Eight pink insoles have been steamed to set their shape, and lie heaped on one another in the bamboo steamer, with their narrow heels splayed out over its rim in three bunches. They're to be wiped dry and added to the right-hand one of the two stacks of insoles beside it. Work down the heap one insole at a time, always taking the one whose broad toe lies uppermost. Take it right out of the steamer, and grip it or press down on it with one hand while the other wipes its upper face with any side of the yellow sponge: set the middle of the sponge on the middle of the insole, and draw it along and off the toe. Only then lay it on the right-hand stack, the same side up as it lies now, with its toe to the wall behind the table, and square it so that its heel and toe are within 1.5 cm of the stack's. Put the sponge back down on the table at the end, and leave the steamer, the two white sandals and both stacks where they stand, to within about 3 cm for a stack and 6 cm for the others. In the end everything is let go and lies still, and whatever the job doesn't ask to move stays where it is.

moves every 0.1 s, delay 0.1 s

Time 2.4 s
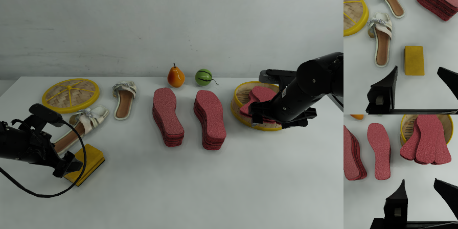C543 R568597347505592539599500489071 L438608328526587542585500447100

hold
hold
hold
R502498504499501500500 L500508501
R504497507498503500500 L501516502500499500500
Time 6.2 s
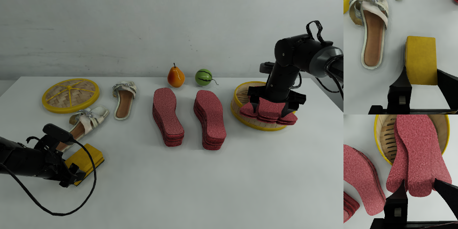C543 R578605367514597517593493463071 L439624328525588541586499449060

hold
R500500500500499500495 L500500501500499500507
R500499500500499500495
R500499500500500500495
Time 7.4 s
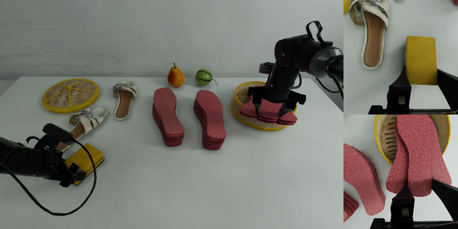C543 R578605367514597517593493464058 L439624328526587541586499449061

R500494500504500499507 L500493500
R500488500509500498500 L501486500
R498478494516498497500 L513479501500506500500
R497468490523496496500 L527475500499513500500
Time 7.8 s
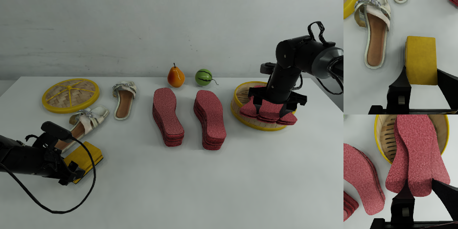C543 R578604366515597521593494464058 L439622329525587542586500449061

R490471475521486497500 L549481499499523500500
R484479462516478497500 L562489499499530500500
R479487446512468498500 L573495499499536500500
R475490436511462498500 L578500499498539500500
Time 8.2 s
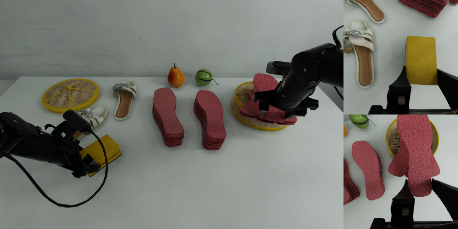C543 R576597355512591540597497477058 L454615330535587536571501429061

R472496430510458500500 L573503498498537500500
R469501429509456501500 L567503497498534501500
R471517433504454500500 L548503497498525501500
R473531437501453499500 L533503496499518501500
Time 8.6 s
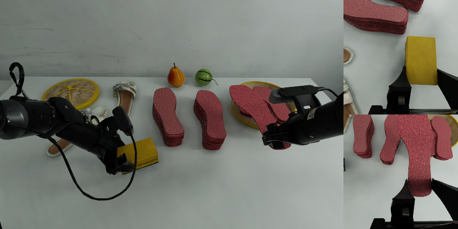C543 R566598328486587547595498531058 L480615330547587517535500406061

R479547446497455497500 L516504496499511501500
R482556453495457495500 L506504497499506501500
R487555464496463494500 L502503497498503501500
R491554471496469494500 L501503497
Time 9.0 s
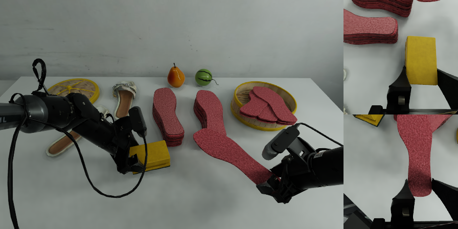C543 R560613312471590531572499570058 L484615330547587514528500404061

R495541483498481496500 L500503497
R498531492500490497500 L500503497
R499517498501497499500 L500502497
R500509499
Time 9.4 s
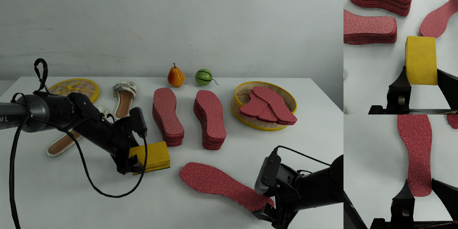C543 R559626307469592522555498584058 L484616330547587512526499404061

R499504499
R499503498
R500503497
R500503497
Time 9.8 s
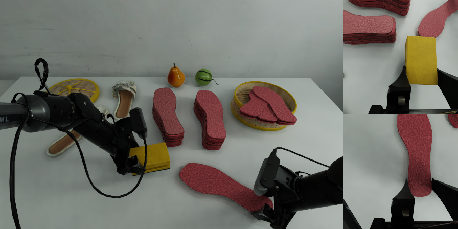C543 R559627307469592523555498584058 L484616330547588512526499403061

R500502498
hold
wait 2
L510500498500500500490
L519500495
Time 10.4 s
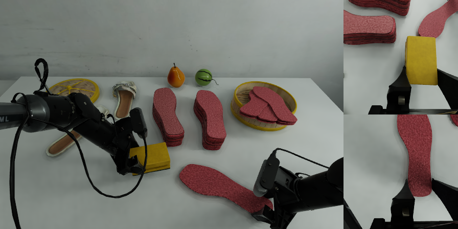C543 R559627306469592523555498584058 L484616329547588511526499403061

L542501489
L560501485
L575500483
L582500482502498499490
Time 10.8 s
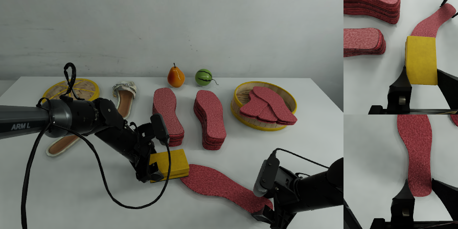C543 R559627306469592523555498584058 L503617323547588508523497403060

L581501482502497499490
L578502483502497499490
L557507489502497499490
L537510494502497499490
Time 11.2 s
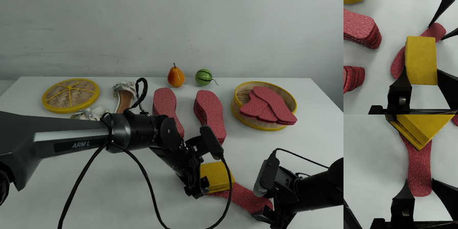C543 R559627306469592523555498584058 L529619315546588508523497403060

L517508500502498499490
L507502505502498499490
L503498506503498498490
L502497506503498499490
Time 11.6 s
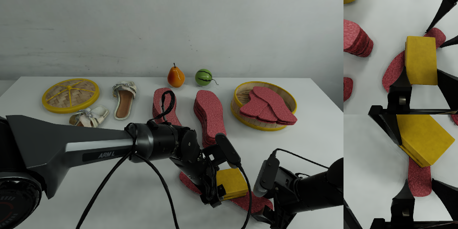C543 R559628306469592522555498584058 L532621314545589509524497403060

L502498505
L501498504
L501498504
L501498502
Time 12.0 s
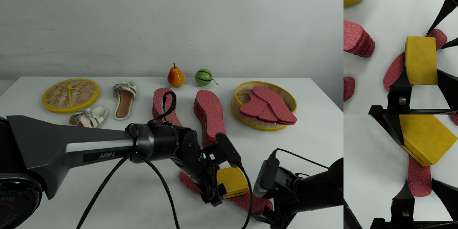C543 R559628306469592522555498584058 L533621315546588511526499403060

hold
hold
hold
hold
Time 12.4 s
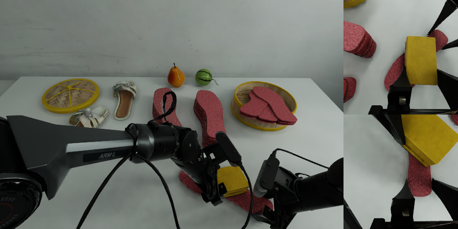C543 R559628306469592522555498584058 L533621315546588512526499403060

L504502498
L508504497
L507507498
L504510500
L495508504
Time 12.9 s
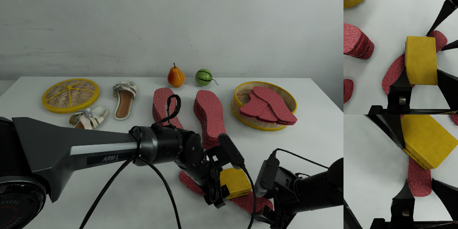C543 R559628306469592522555498584058 L535622314546588512526500403060

L488507506
L472507511
L457506517
L445506522
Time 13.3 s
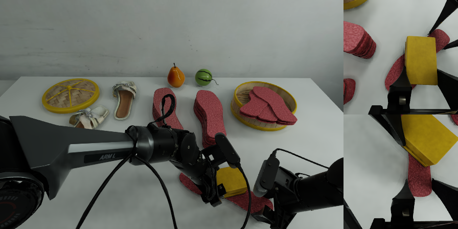C543 R559628306469592522555498584058 L529622317547587513526500403060

L440506523
L440505521
L440503519497502500490
L440499517497502500490
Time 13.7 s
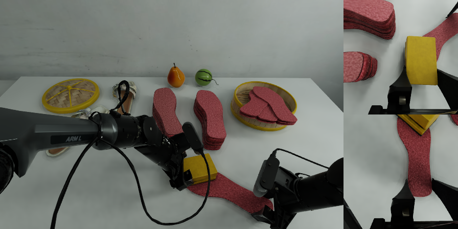C543 R559628306469592522555498584058 L513623326547587515527502404060

L440496515497502500490
L444489506
L448483497
R499492501502500503500 L461483492
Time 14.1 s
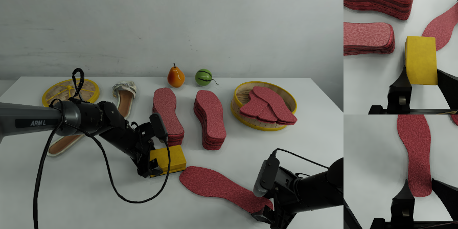C543 R559628306469592522555498584058 L491620332546588514527501404060

R499484502504501507500 L473487490
R495466512507506512500 L486493492
R490453519508510516500 L494497493
R483451540506522513500 L498499494
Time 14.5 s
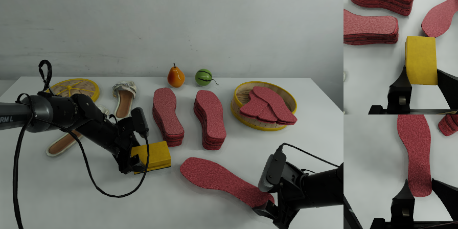C543 R558619310462587531558497581058 L484617331547587513527500404060

R479455555502531509500 L498500494
R483471544499526506500 L498500495
R488485543496525501500 L498500495
R489495535495520499500 L499499496
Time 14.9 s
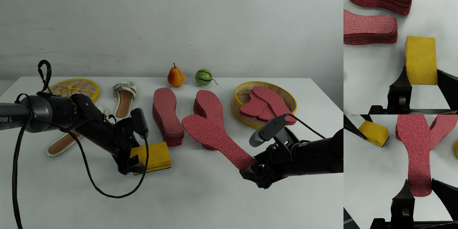C543 R551608324465584541579503561058 L484617330547588512526499403060

R487495545494525499500 L500499497
R489495540496522498500
R485494552493529499500
R481495562490535499500
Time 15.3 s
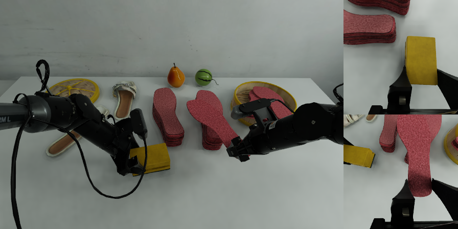C543 R546606338478588543592505538058 L484617329547588511526499403060

R481498561488536500500
R484502553489533500500
R492508531492520499500
R498512515494511499500
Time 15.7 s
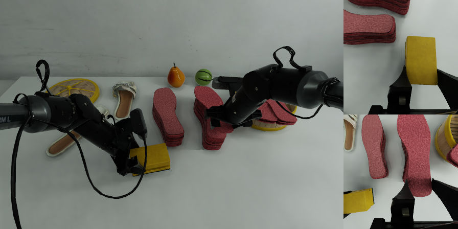C543 R540607355491592538600508504058 L484617329547588511526499403060

R501511505496504499500
R501508503497502499500
R501504502
R500501502
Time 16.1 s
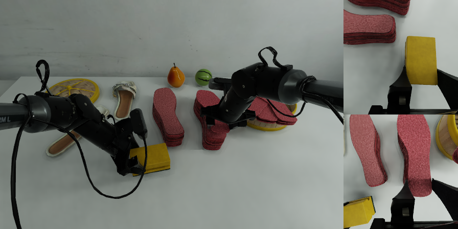C543 R539610357494594534600507498058 L484617329547587511526499403060

hold
hold
hold
hold
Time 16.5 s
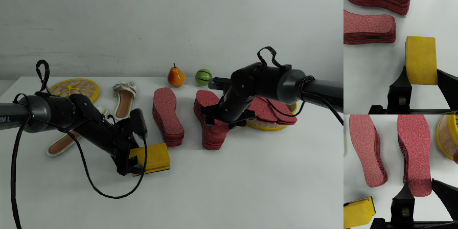C543 R539610358494594533600507498058 L484617329547587511526499403060

R500502500502501500500
R498504500505502500500
R497506500507503499500
R495505500508503499500
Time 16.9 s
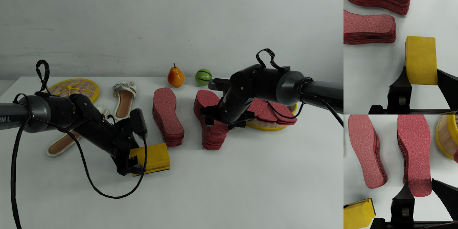C543 R539612358496593536600507495058 L484617329547587511526499403060

R497501500506501500500
R498498500504500500500
R499496501
R499496501
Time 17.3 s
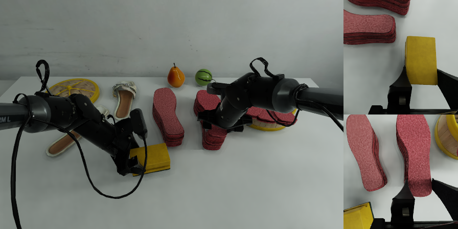C543 R538613357497592539600506493058 L484617329547587511526499403060

R499496501
R499496501
R498496501
R498497501
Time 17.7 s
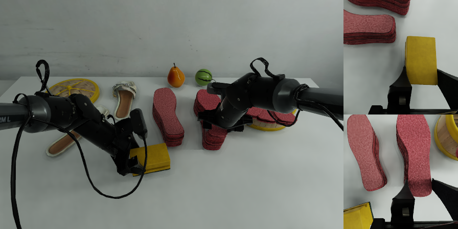C543 R538613358497591540600506494058 L484617329547587511526499403060

hold
hold
hold
hold
R500499500500500500514
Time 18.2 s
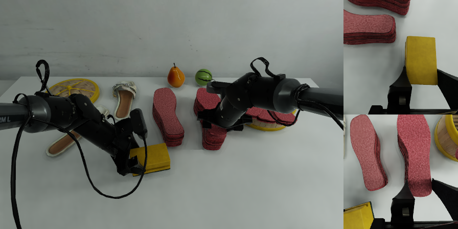C543 R538612358497591541600506494058 L484617329547587511526499403060

R500498500500500500514
R501493500500500500508
R501488500
R515481501498501500500
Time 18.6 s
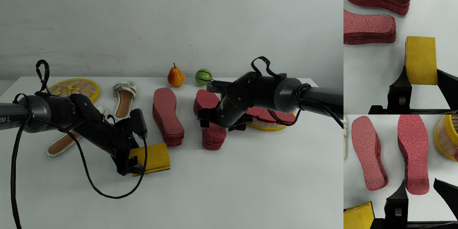C543 R538611358496591542600507494070 L484617329547587511526499403060

R528477503496501499500
R548477505493501498500
R563480506491502498500
R572484506490502498500
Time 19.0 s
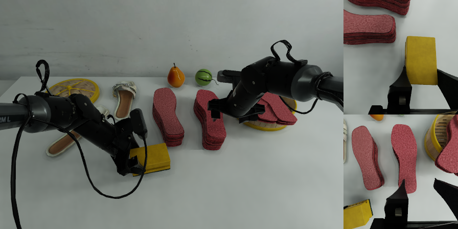C543 R550603360499592538600504494070 L484617329547587511526499403060

R575486506490502498500
R574490506491501499500
R572494506492500499500
R561500505492500500500
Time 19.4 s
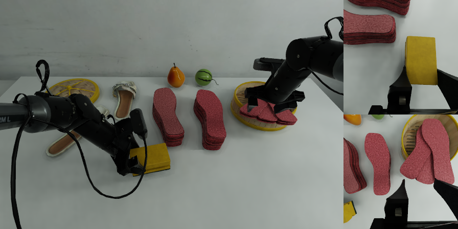C543 R573598363502595533600501491070 L484617329547587511526499403060

R551504503493500500500
R533508501492499501500
R521512500492499502500
R509511499493499502500
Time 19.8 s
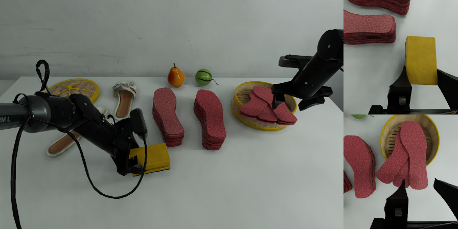C543 R590598365503596526600499490070 L484617329547587511526499403060

R503508498495500502500
R501505498497500502500
R500504498497500502500
R500504498497500502500
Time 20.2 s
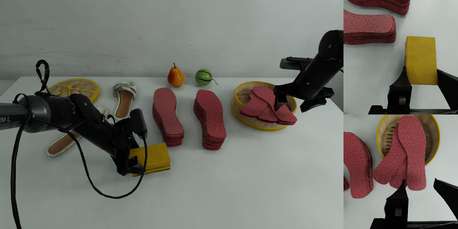C543 R591599365503597524600499491070 L484617329547587511526499403060

R500504498497500502500
R500504498
R500502499
hold
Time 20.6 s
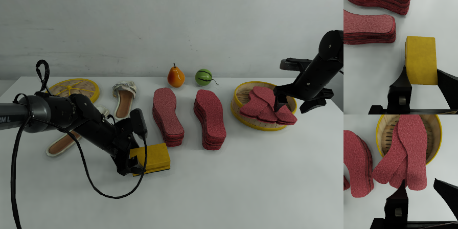C543 R591600365501598522600501491070 L484617329547587511526499403060

hold
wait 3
R501507501500500501500
R501513502500500502500
R501518503500501503500
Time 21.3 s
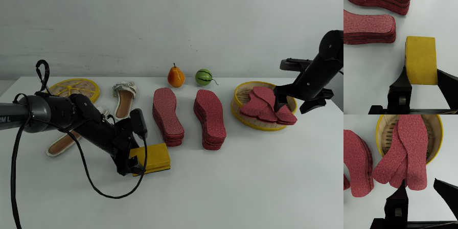C543 R591601365500598521600502491070 L484617329547587511526499403060

R500521503501501503500
R500515503
R500508502
R500504502
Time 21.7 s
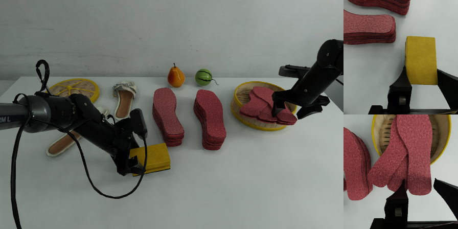C543 R591606365498598521599504490070 L484617329547587511526499403060

R500502501
R500502501
R500502501
hold
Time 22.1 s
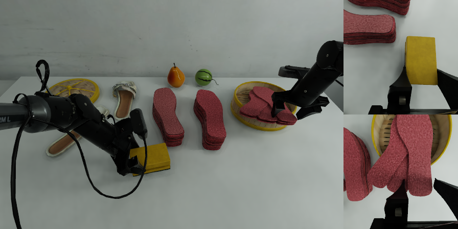C543 R591606365498598521599504490070 L484617329547587511526499403060

hold
hold
hold
hold
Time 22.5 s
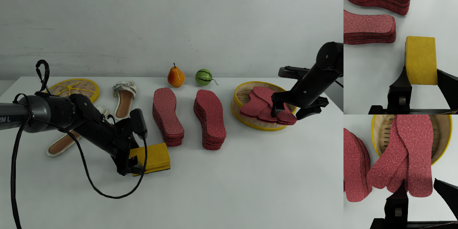C543 R591607366498598522599504490070 L484617329547587511526499403060

R500499500500500500495
R500499500500500500495
R500499500500500500495
R500499500500500500495
R500499500500500500495
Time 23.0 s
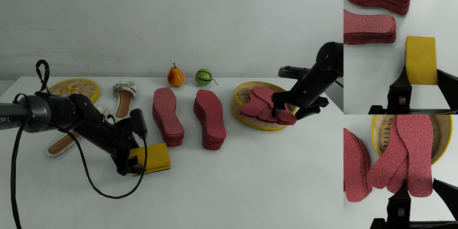C543 R591607366498598522599504490064 L484617329547587511526499403060

R500499500500500500495
R500499500500500500495
R500499500500500500495
R500499500500500500495
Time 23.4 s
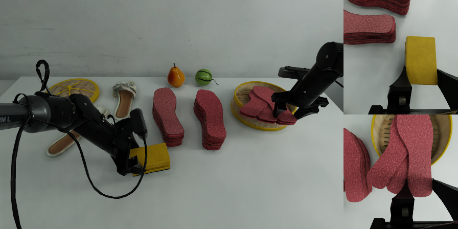C543 R591607366498598522599504490058 L484617329547587511526499403060

R500499500500500500495
R500499500500500500495
R500493500504500499507
R500487499508500499500
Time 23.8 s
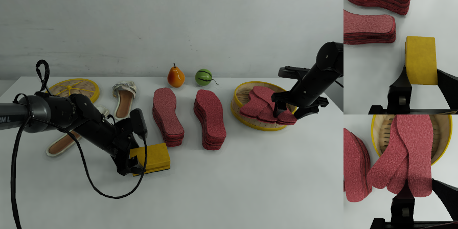C543 R591606365498598522599504490057 L484617329547587511526499403060

R497479494514496498500
R494473489519492497500
R485480476517483498500
R476489464513474499500
